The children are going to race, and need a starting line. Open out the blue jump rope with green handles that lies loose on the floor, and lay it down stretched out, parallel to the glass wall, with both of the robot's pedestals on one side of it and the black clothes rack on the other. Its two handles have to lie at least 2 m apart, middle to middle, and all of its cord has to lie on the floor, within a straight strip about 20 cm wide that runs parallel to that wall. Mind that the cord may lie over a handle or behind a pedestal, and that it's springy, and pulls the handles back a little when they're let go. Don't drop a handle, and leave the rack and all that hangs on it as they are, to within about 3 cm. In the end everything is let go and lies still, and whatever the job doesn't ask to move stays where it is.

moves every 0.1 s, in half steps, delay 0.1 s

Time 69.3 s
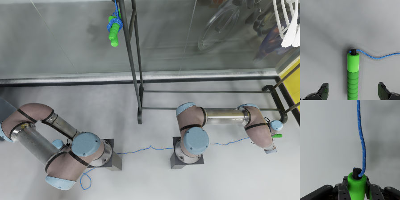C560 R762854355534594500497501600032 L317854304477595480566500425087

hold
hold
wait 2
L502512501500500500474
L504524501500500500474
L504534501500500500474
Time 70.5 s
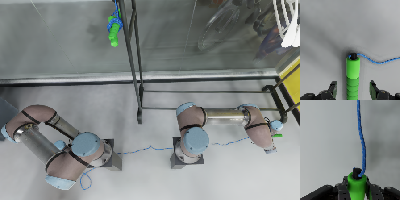C560 R762854355534594500497501600032 L317860304477595480566500425061

L504530501
L504528501
L504526501
L502526501
L502526501
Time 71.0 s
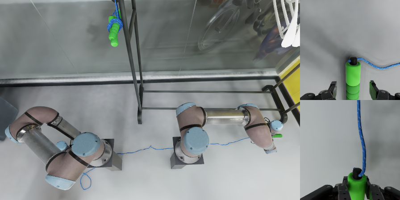C560 R762854355534594500497501600032 L318866305477595480566500425061

L502524500
L502522500
L502520500
L502518500
L502516500
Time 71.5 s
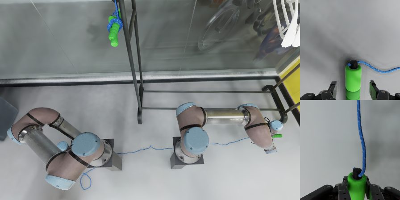C560 R762854355534594500497501600032 L318869305477595480566500425061

L502516500
L502514501
L502512501
L502510501
L500510500
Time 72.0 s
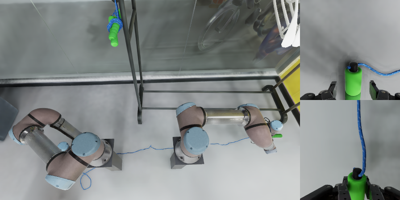C560 R762854355534594500497501600032 L318871305477595480566500425061

L500510500
L500510500
L502508500
L502508500
L502508500
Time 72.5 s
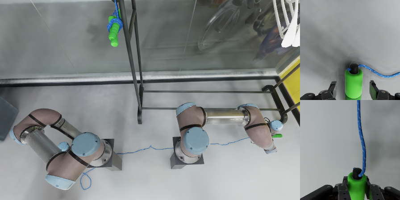C560 R762854355534594500497501600032 L318872305477595480566500425061

L502508500
L500510500
L500510500
L500510500
L502506500498500500460
